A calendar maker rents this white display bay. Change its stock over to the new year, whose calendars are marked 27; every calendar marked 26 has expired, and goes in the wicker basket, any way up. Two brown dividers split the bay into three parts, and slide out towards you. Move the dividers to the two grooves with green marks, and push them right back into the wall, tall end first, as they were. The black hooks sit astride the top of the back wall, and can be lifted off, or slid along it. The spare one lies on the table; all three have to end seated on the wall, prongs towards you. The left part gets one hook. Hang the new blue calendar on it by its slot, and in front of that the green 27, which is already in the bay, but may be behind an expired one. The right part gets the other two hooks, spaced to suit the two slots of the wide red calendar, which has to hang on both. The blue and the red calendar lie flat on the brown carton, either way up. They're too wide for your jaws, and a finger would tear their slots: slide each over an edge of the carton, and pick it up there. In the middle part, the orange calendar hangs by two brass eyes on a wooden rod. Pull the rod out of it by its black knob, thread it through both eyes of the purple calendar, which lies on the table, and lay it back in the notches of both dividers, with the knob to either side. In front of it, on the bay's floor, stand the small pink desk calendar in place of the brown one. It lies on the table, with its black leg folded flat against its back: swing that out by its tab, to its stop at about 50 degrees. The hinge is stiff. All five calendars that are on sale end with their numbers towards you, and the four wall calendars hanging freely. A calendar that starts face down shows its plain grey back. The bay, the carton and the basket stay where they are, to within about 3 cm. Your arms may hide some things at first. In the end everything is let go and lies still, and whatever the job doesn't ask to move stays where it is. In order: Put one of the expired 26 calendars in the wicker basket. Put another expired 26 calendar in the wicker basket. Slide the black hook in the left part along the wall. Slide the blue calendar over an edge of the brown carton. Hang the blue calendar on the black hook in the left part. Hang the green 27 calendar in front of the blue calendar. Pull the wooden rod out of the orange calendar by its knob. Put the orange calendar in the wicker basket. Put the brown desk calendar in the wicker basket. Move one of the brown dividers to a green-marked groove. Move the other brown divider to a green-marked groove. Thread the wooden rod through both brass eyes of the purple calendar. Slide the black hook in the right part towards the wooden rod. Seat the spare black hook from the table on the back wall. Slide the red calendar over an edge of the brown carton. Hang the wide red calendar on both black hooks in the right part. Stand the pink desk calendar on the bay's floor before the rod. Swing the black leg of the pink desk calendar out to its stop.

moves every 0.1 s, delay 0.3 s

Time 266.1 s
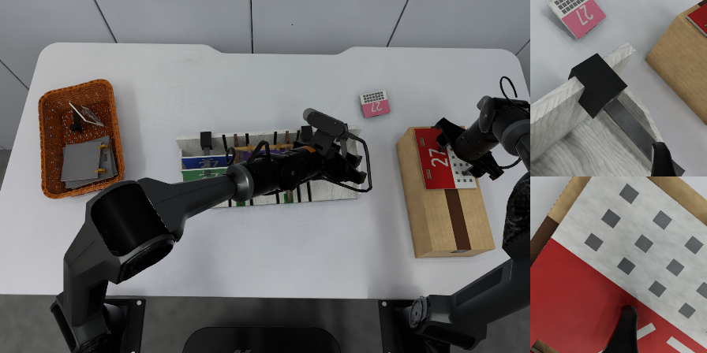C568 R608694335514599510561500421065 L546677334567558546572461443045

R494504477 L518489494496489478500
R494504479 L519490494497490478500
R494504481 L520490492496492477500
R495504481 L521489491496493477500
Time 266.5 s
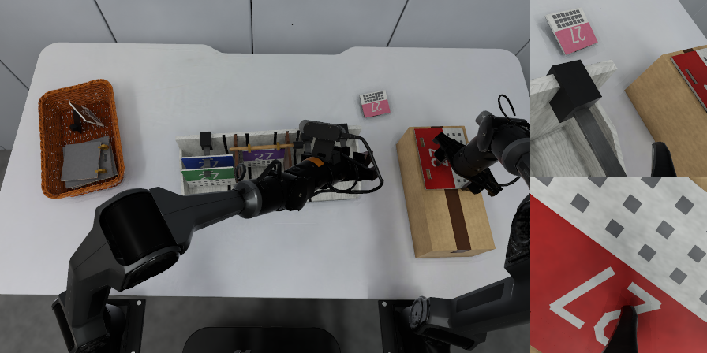C568 R605694327514599510560500420065 L551674333570546555570442458045

R496504485 L521491489495495477500
R497504488 L522492488495496477500
R498504493 L523493487495497476500
R500504495 L525493485495498475500
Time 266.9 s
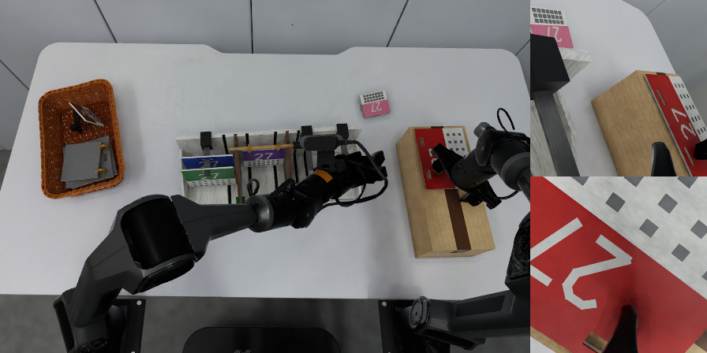C568 R603694321513599510561500421065 L556674331573533560559424471045

R501503497 L525497482494500475500
R501503498 L525501479494502475500
R501503499 L524508475493503476500
R501502500 L524513471493505476500
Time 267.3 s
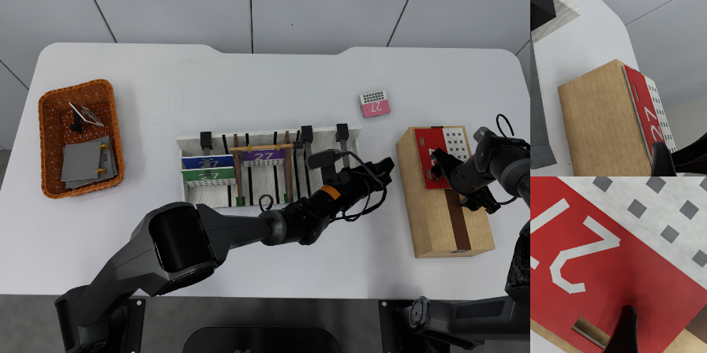C568 R603694320513599510561500420065 L562677327576521562540410482045

R501502501 L518507477495505482500
R502501503 L515507477496505485500
R503500504 L513506479497505487500
R504500505 L512507478497505488500
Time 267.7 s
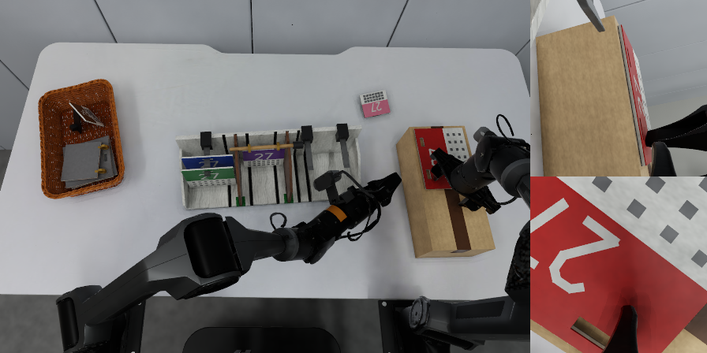C568 R603694320513599510561500420065 L567685319580511559519402492045

R503500505 L511506479498506490500
R502501503 L511502482499505491500
R502502502 L510499485500505492500
R502503501 L509497486500504493500
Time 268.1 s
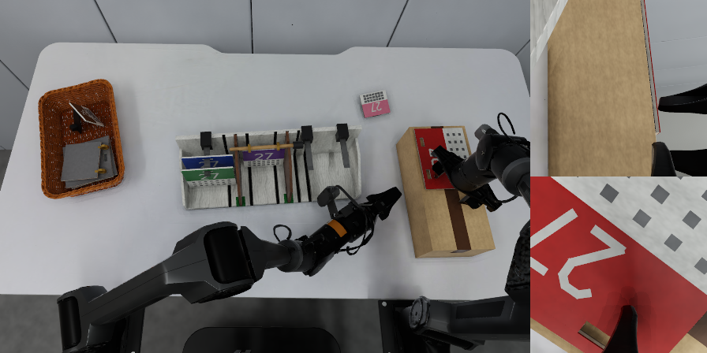C568 R604693321514598512561501420065 L569691314582507557510400498045

R501503500 L507496487501504494500
R501503500 L507496488501504494500
R501503500 L507495488501504494500
R501503501 L508496488501504495500
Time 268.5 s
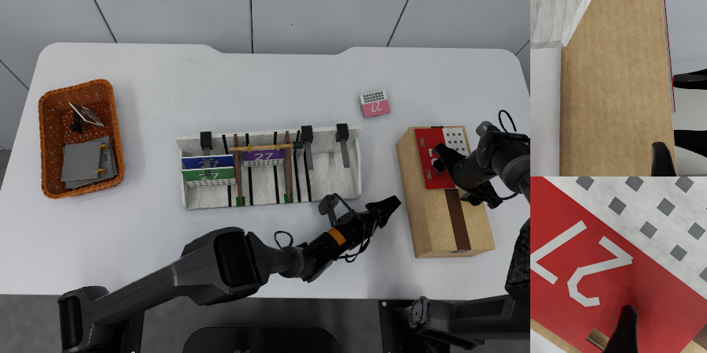C568 R604693322514598513561501420065 L570695312583505555505400501045

R501503501 L508495489501504495500
R501503500 L507493490502504496500
R501502499 L507490492502503496500
R500502499 L506489493502503496500
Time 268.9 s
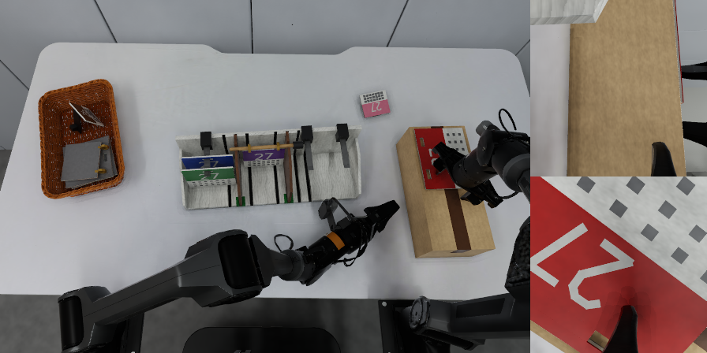C568 R604693323514598512561501420065 L570697310584504554503400503045

R500502500 L506489493502503497500
L506489494502503497500
L505491495502502497500
L504493496
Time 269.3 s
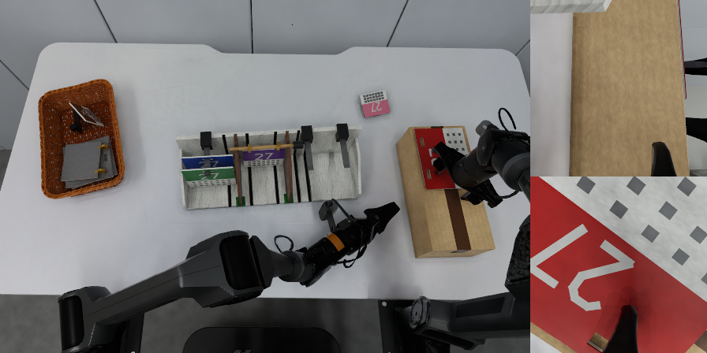C568 R604693323514598511560501420065 L570697309585503553502400503045

L502495498
hold
hold
hold
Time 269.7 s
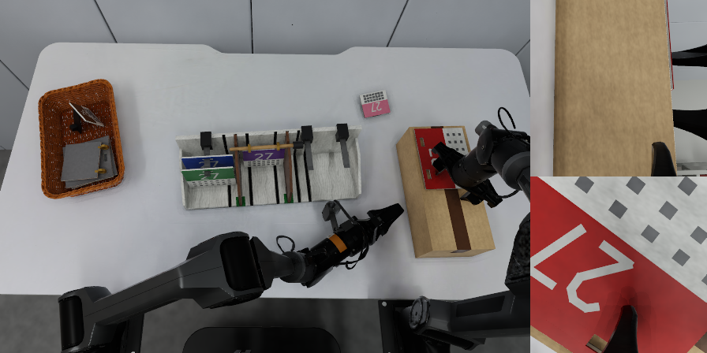C568 R604693323514598511561500420065 L572695308586500552499400501045

R500495500
R500491500
R503486508
R506482517
R510486529
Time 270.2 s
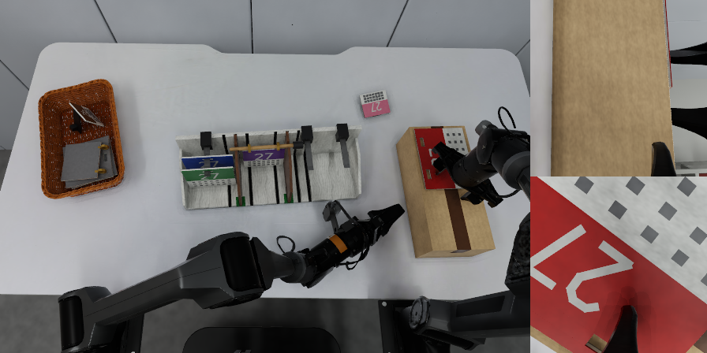C568 R604693323514599510561499421065 L572695308586500552499400501045

R511493536
R510499533
R510500533
R511499535
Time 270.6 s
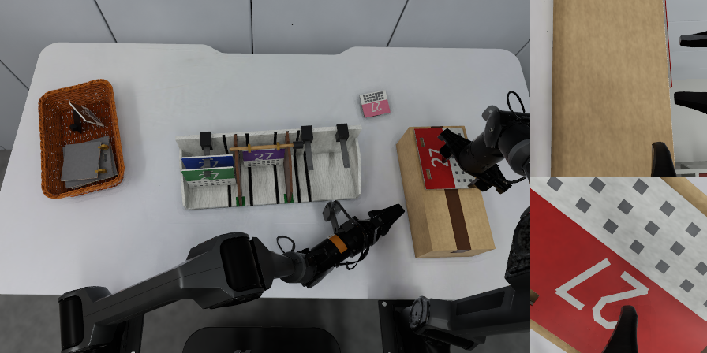C568 R608688331515598511562499422065 L572695308586500552499400501045

R511499533
R510500529
R508500524
R506500520
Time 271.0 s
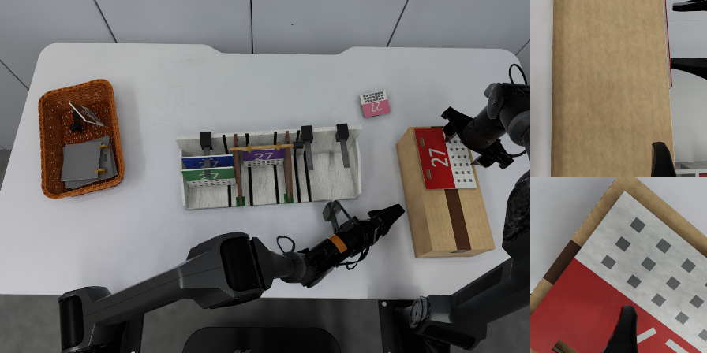C568 R612688344515598511562499422065 L572695308586500552499400501045

R505500516
R504500513500501501500
R503503508
R501506505
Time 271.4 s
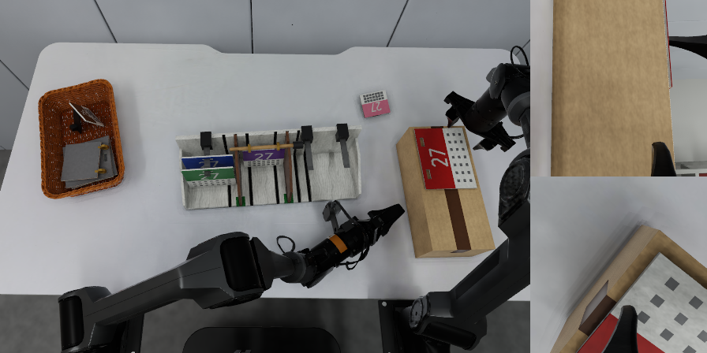C568 R615688351515598510562498422065 L572695308586500552499400501045

R501508503
R501507503
R501506503
R501506503
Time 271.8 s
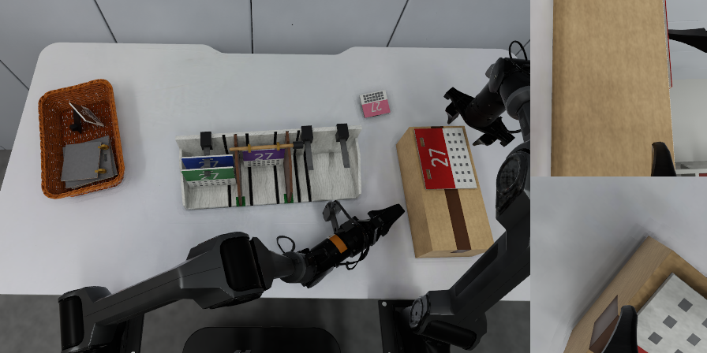C568 R615690353515599509562497422065 L572695308586500552499400501045

R501504504503501500500
R501502503503501500500
R501501502
hold
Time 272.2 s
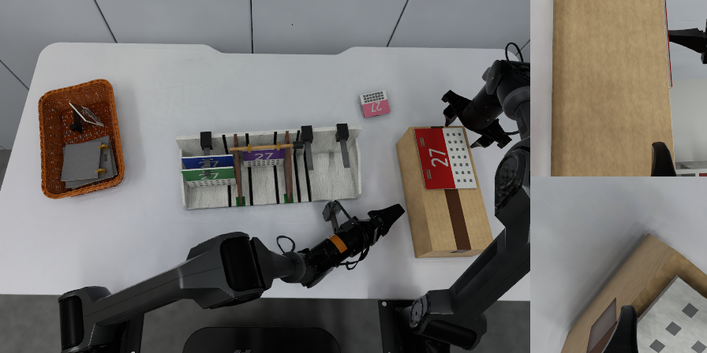C568 R615692353515599508563497422065 L572695308586500552499400501045

hold
R501502500
R501503501
R501505501502502501500
R501507502502502501500
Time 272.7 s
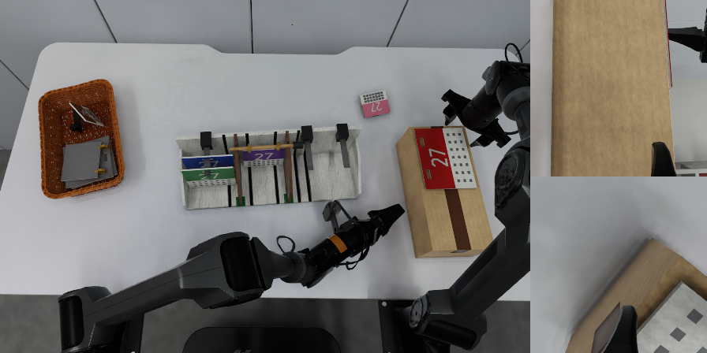C568 R615693354515598509563498422065 L572695308586500552499400501045

R500507502
R500506501
R499504501
R499503500
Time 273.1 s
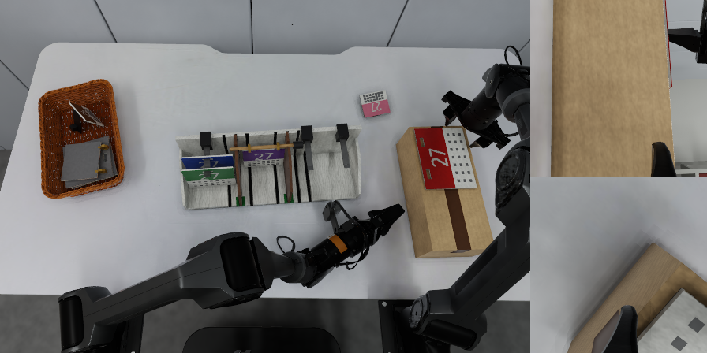C568 R616694354515598511562499422065 L572695308586500552499400501045

R499502500
R499502500
R498502498
R498502497
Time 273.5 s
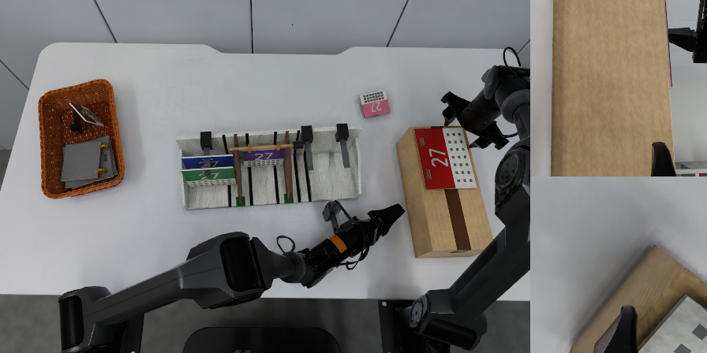C568 R616695354515598511562499422065 L572695308586500552499400501045

R497501493
R496500490
R495500490
R495500489
R494500486
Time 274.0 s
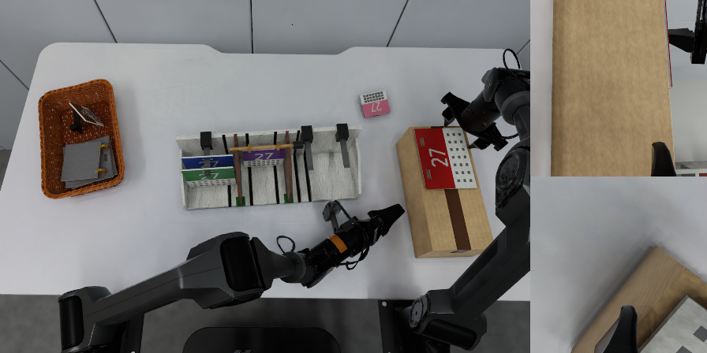C568 R616695354515598513562501421065 L572695308586500552499400501045

R493501485
R493501487
R493501488
R494501491
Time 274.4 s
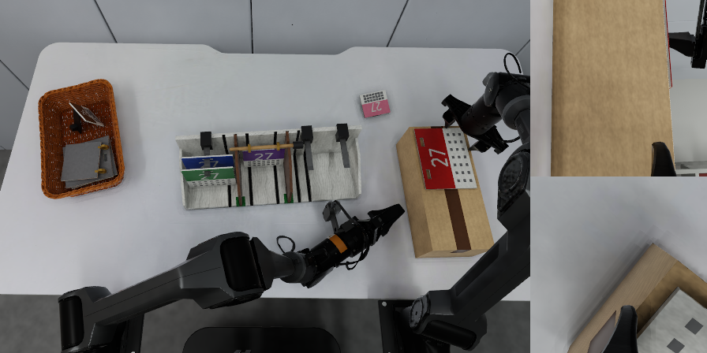C568 R616695352515598514561501421065 L572695308586500552499400501045

R495501493
R496501495
R496501495
R496501495
